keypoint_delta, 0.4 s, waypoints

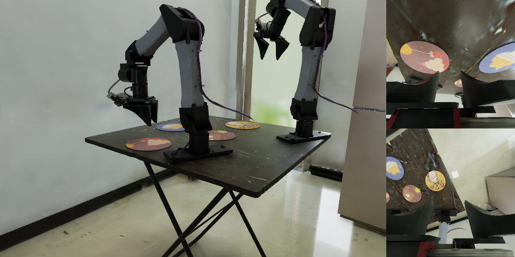R 346 -28 1307, -23 86 45, 90 1 44, 87. L -158 221 1034, 2 100 1, 23 -1 97, 57. Camera 289, 0 23 97, 100 -1 0

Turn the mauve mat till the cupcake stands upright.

R500500500 L499520488479504489517497494
